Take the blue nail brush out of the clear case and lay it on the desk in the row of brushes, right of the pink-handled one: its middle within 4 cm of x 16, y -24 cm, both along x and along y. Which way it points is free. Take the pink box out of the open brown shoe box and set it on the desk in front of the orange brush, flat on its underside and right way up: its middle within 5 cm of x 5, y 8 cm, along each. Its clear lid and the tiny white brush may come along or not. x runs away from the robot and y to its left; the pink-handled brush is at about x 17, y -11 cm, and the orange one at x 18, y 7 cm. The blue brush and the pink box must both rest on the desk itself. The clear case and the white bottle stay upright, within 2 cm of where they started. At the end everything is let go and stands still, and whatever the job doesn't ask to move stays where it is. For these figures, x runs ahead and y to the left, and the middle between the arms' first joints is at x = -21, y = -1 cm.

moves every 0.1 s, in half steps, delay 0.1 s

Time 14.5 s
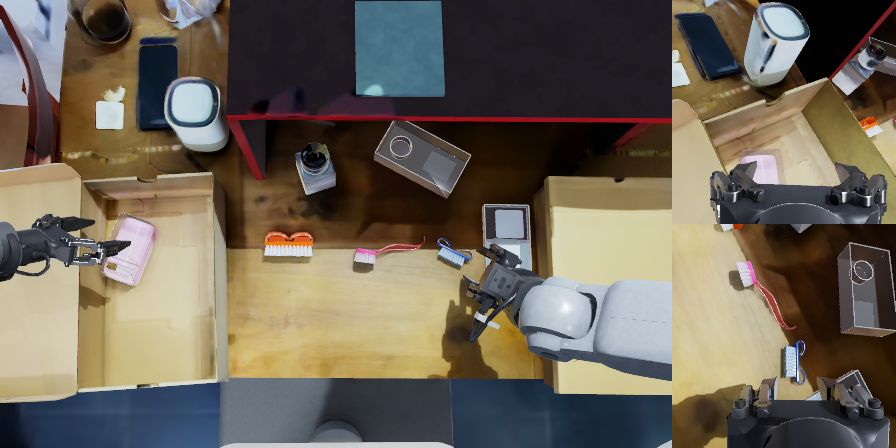C578 R560789295485592537547474585047e628648252 L415772308555578529580461454089e362670212

L509536517480500525500e529410630
L509542513478500526500e544418638
L506546506478500528500e560426639
L498546504480498533500e575436632
L492544501482498533500e583446622
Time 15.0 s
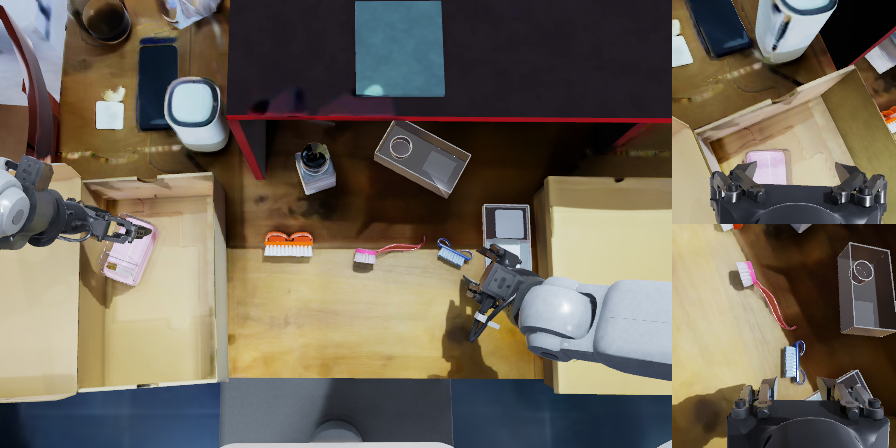C578 R560789295485592537547474585047e628648252 L418782313536592514588472462089e372649245

L490540499484498533500e590458611
L486534499486498533500e589468595
L486528499490500529500e585478578
L486520499492500524500e572484559
L488514499495500518500e555490542
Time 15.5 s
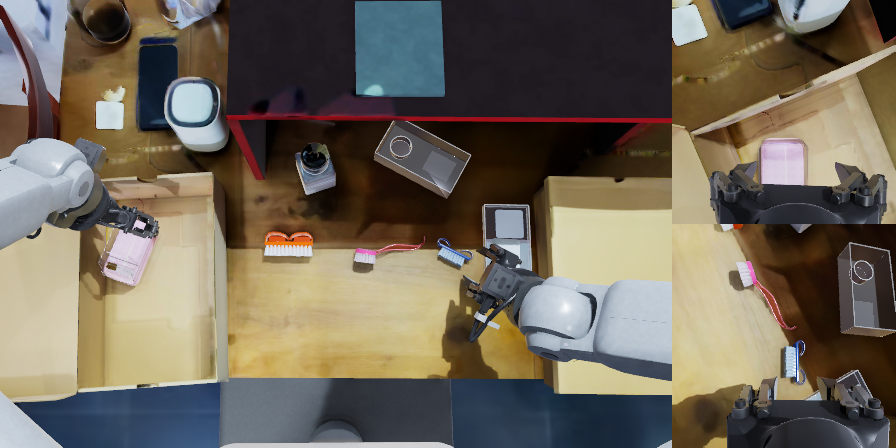C578 R560789295485592537547474585047e628648252 L416790313509600502594492467089e393639270

L490508501497500512500e532496524
L494504500e513498509
L494502500
L496500500
hold
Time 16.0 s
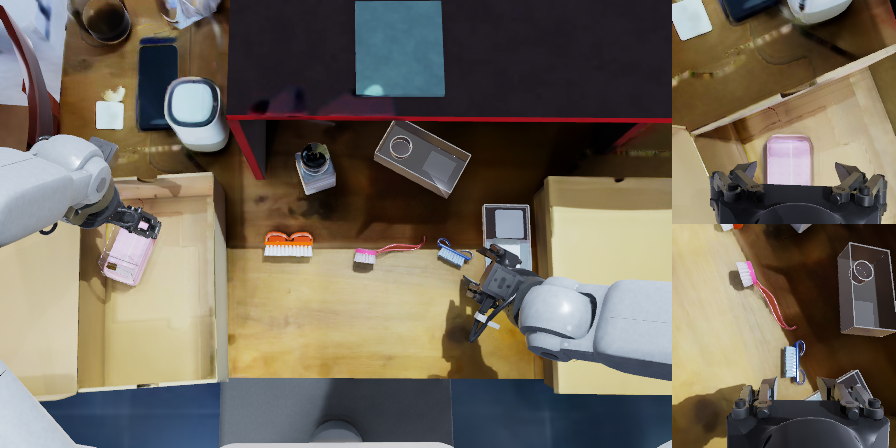C578 R560789295485592537547474585047e628648252 L415792313503600500594498467089e400638275

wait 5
L492508503502498500486
L487516507502496500486
L490540501500498500490e526522528
L496552500e535530537
L496550496
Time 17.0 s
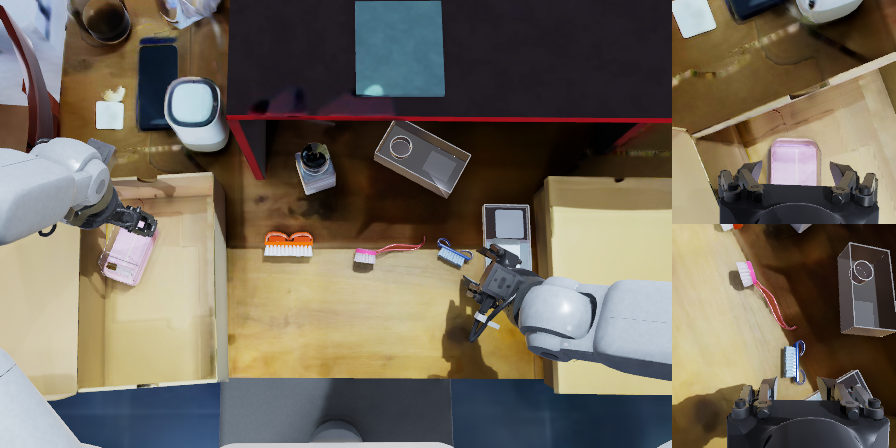C578 R560789295485592537547474585047e628648252 L414797314503600502595498468078e402641278

L496528500
L500522502
L504524504e521516518
L504526500e523516520
L498520500
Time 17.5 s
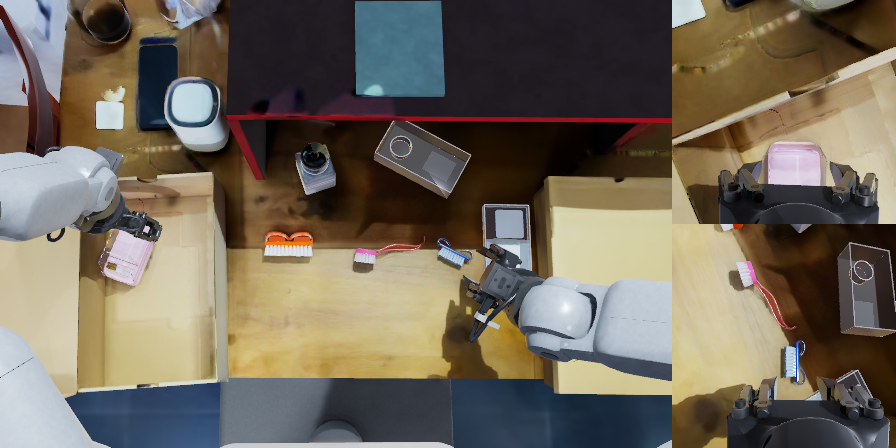C578 R560789295485592537547474585047e628648252 L414805314502600501595498468078e406647282

L498516500
L502514500
L502512500
L504510502
L504510502e515506509
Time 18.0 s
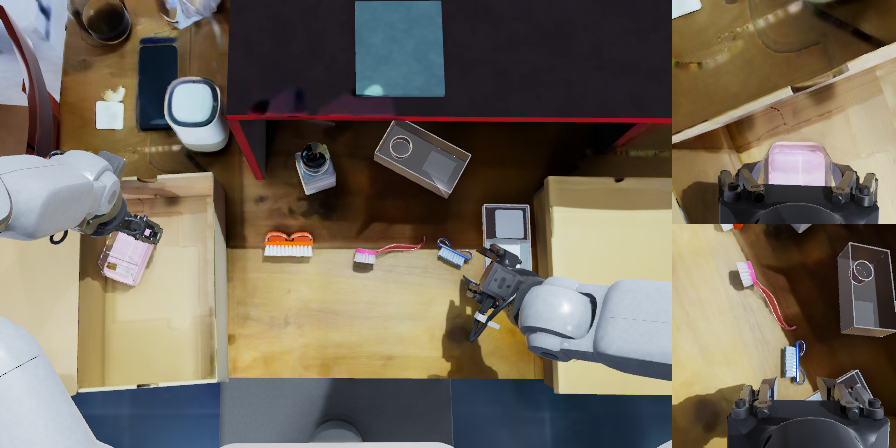C578 R560789295485592537547474585047e628648252 L413808313502600501595499468078e407650284

L504510502e517506511
L500508500
L498504498
hold
hold
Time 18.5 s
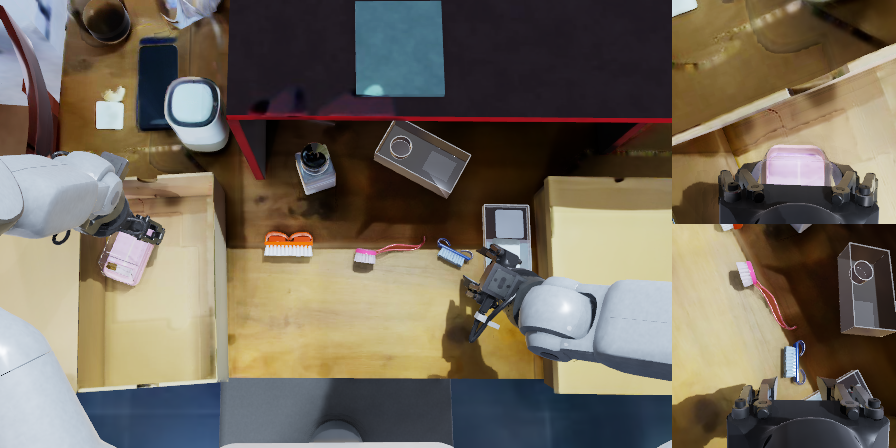C578 R560789295485592537547474585047e628648252 L413810314502600501595498468078e409651286

hold
L502500500500500500467
L500500500500500500467
L500500500500500500476
L500500500500500500483
L500500500500500500483
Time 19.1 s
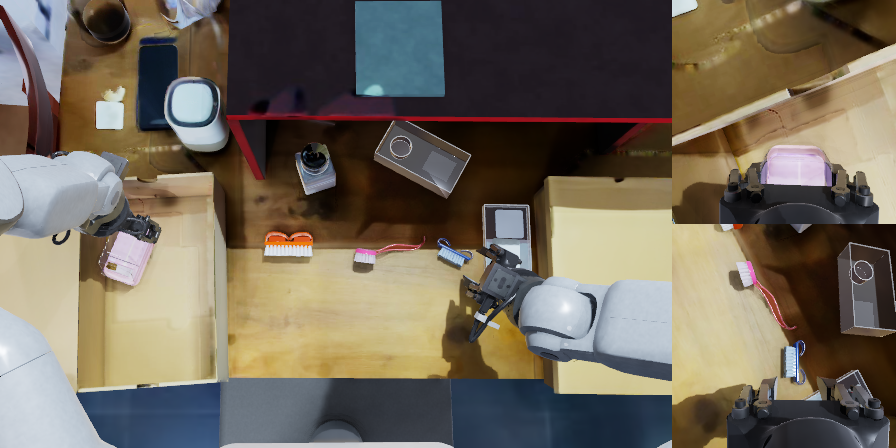C578 R560789295485592537547474585047e628648252 L413810314502600501595498468062e410649285

L500500500500500500483
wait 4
L516484501e502486498
L552440506500500498490e511446491
L594386505500504496490e524400478
L615350494502508496490e531370462
L606348470500510498490e530368448
L580372454498510500490e524390446
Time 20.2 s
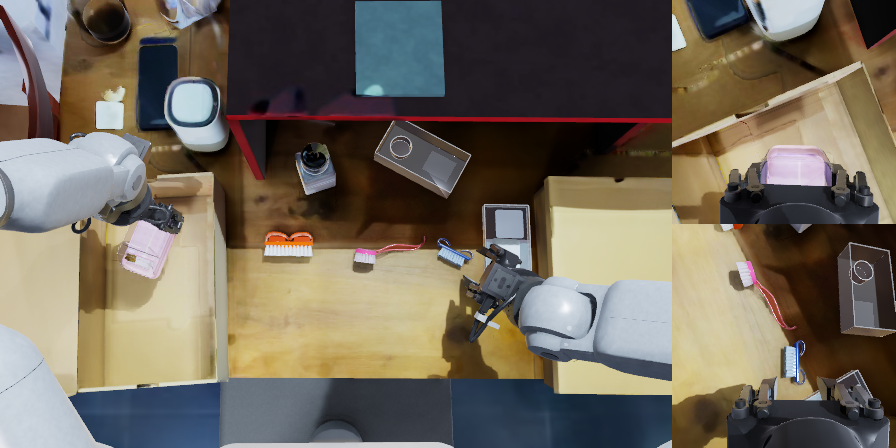C578 R560789295485592537547474585047e628648252 L430786313503600501594498466062e414632281

L547418461500508502490e517428459
L520466479e507470480
L507494490
hold
hold
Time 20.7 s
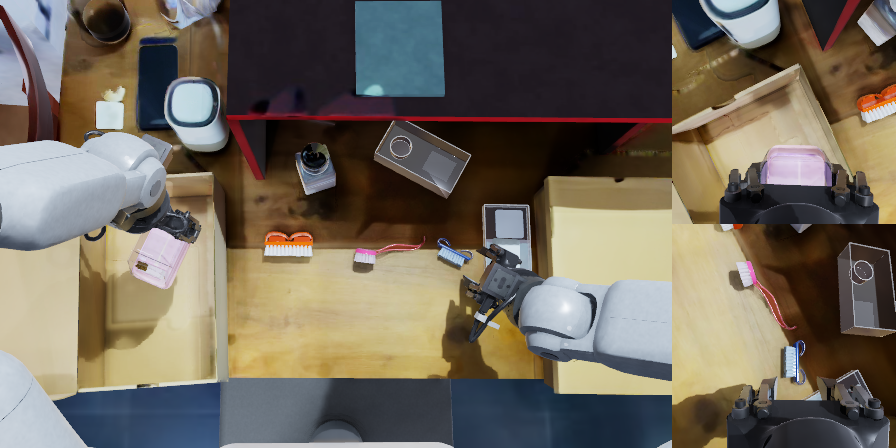C578 R560789295485592537547474585047e628648252 L438772307502600501593499462062e418618274

hold
L529500494e508502505
L588504476500508498490e525504516
L651506443500518496490e546508525
L673504410498522498490e558512530
L648500394496520500490e554512528
L594498419496514500490e537510517
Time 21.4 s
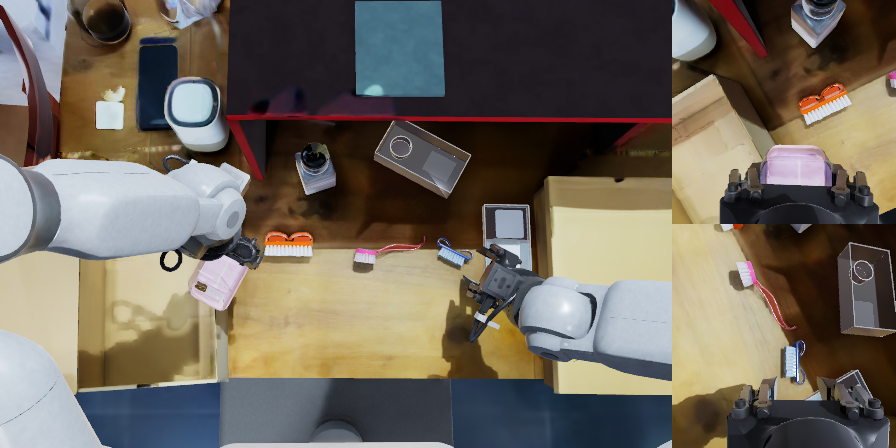C578 R560789295485592537547474585047e628648252 L466773295502600502589499454062e426620278

L537498461498508500490e514504507
L509500493
L502500500
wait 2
L504510502e499510508
L512536505e500540524
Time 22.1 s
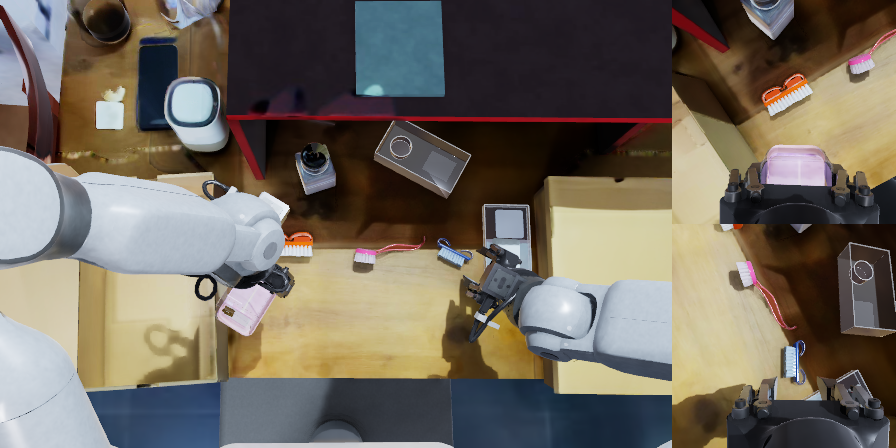C578 R560789295485592537547474585047e628648252 L474773288502600500586498449062e430623281

L522570506500502500490e501578544
L530598502e502610556
L536616495e502630554
L535620485e503638544
L532612478e502630530
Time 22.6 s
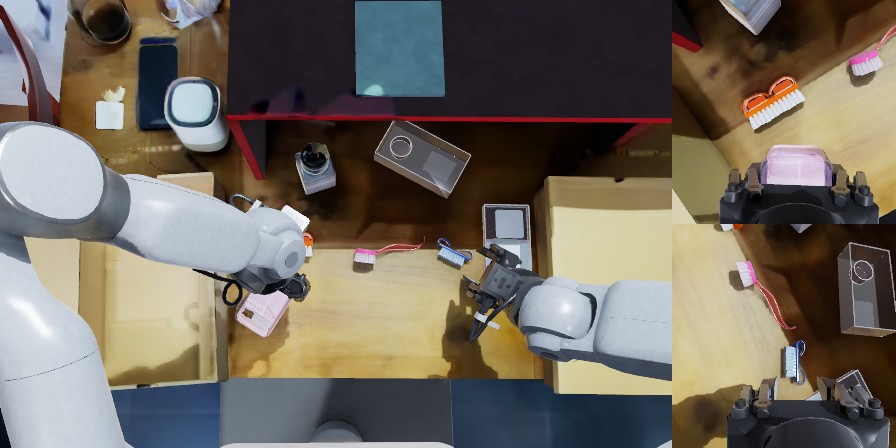C578 R560789295485592537547474585047e628648252 L480794288502600501585499448062e430644291

L524590476498496498490e503606516
L515558483e501566508
L506524494e500528502
L504504504
L502500504
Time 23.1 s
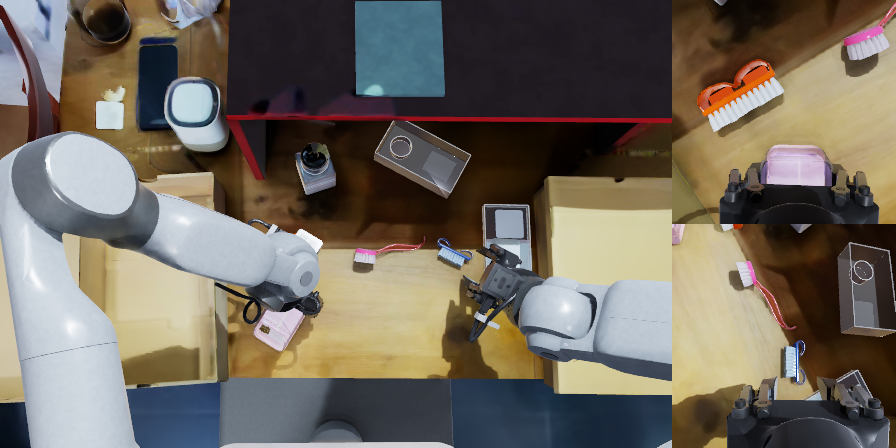C578 R560789295485592537547474585047e628648252 L484810283502600500586498449062e431664295

hold
hold
L500500502502500500525
L500500502502500500525
L500500500500500500520
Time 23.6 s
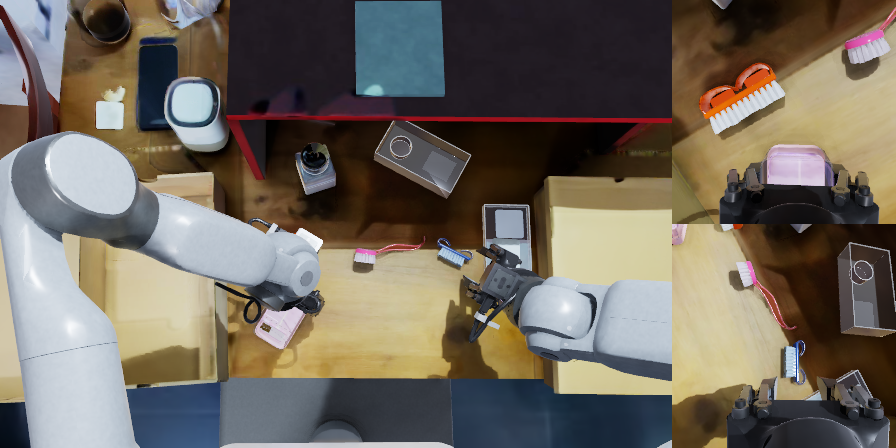C578 R560789295485592537547474585047e628648252 L484810284502600501586498450072e431663295

L500500500500500500507
hold
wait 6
L500448502498498500500e475468492
L500352502e426412471
L506324504502502498500e417400460
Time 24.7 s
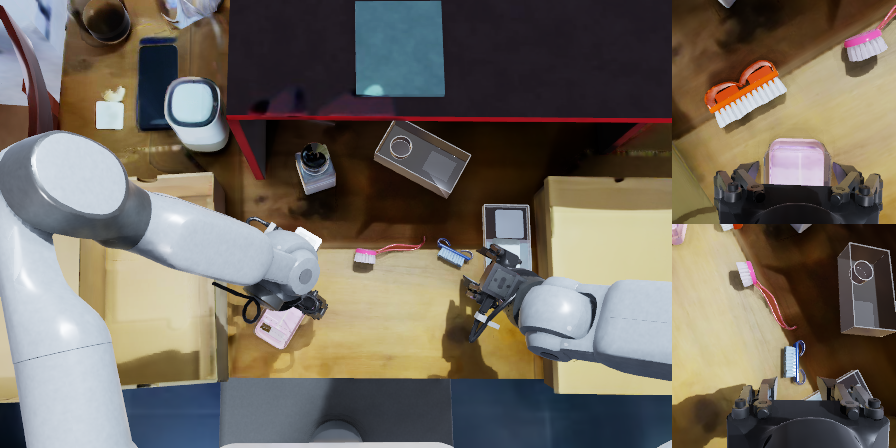C578 R560789295485592537547474585047e628648252 L483802284501600499587499451084e428661294

L512402501502504496500e458446475
L507478490
L500500496
hold
hold
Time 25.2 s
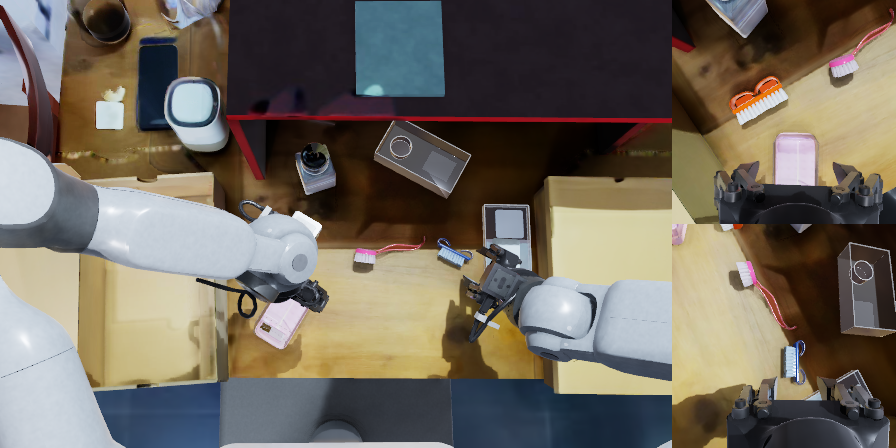C578 R560789295485592537547474585047e628648252 L484785284503600501586498450084e418649289

hold
hold
hold
hold
hold
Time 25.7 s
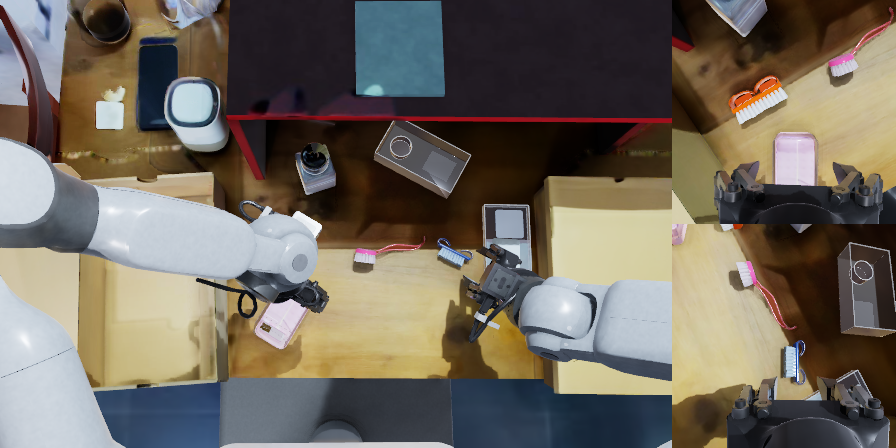C578 R560789295485592537547474585047e628648252 L484785284503600500586498450084e418649289

hold
hold
hold
hold
hold
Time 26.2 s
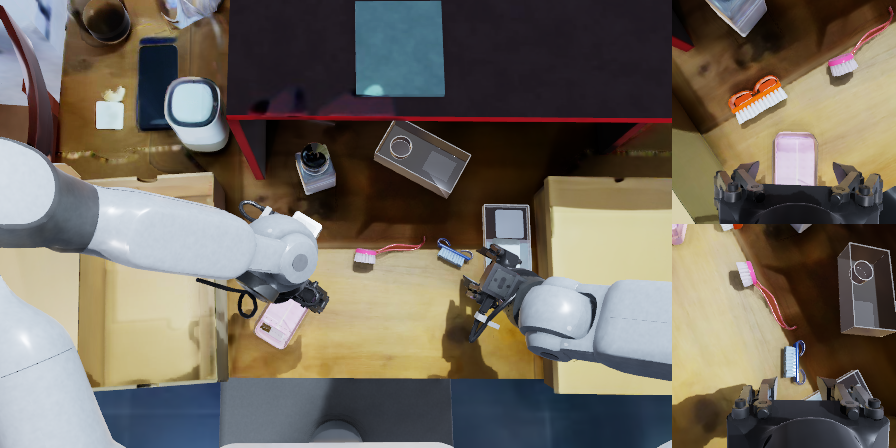C578 R560789295485592537547474585047e628648252 L485785284503600500586498450084e418649289

done
